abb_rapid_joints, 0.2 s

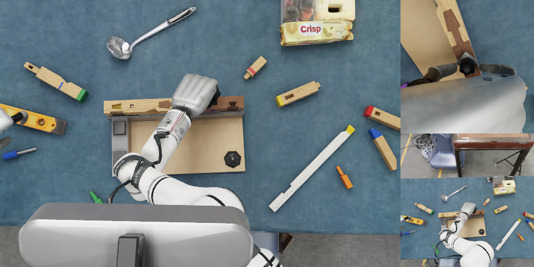R joints 124 -112 1 -46 77 72 -69, 461 -27 124, -1 -1 -100, 95 -31 0, 38, tips 3 96 121, -9 129 148, -17 78 93, -35 75 87, -51 83 81. L joints -33 -49 4 -70 119 68 -26, 373 368 213, -1 -28 -96, 75 -64 18, 39, tips -1 87 124, 19 122 151, 18 80 75, 34 84 73, 51 87 68. Camera 226 -42 1136, 15 0 -99, 0 -100 0
T_ROB_R: MoveAbsJ [123.7,-111.6,0.5,-46.3,76.7,71.6,-69.2], vmax, fine, tool0;
T_ROB_R: g_MoveTo 38.1;
T_ROB_R: Set_thumb [3.1,96.1,120.9];
T_ROB_R: Set_index [-9.2,129.4,148.0];
T_ROB_R: Set_middle [-17.3,78.4,93.0];
T_ROB_R: Set_ring [-34.6,74.8,87.4];
T_ROB_R: Set_little [-51.3,83.2,81.4];
T_ROB_L: MoveAbsJ [-32.7,-49.0,3.7,-70.4,119.1,68.2,-26.1], vmax, fine, tool0;
T_ROB_L: g_MoveTo 39.0;
T_ROB_L: Set_thumb [-0.7,87.2,124.1];
T_ROB_L: Set_index [19.1,122.0,151.1];
T_ROB_L: Set_middle [18.2,80.5,75.1];
T_ROB_L: Set_ring [33.8,83.6,73.5];
T_ROB_L: Set_little [50.9,86.5,68.3];

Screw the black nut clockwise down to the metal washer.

T_ROB_R: MoveAbsJ [123.6,-109.0,0.4,-49.9,75.7,70.8,-68.4], vmax, fine, tool0;
T_ROB_R: g_MoveTo 58.2;
T_ROB_R: Set_thumb [2.4,93.3,125.2];
T_ROB_R: Set_index [-8.9,135.4,148.7];
T_ROB_R: Set_middle [-17.4,78.4,93.1];
T_ROB_R: Set_little [-51.3,83.2,81.3];
T_ROB_L: g_MoveTo 42.5;
T_ROB_L: Set_thumb [-0.8,87.5,123.5];
T_ROB_L: Set_middle [18.3,80.4,75.2];
T_ROB_L: Set_little [50.8,86.6,68.2];
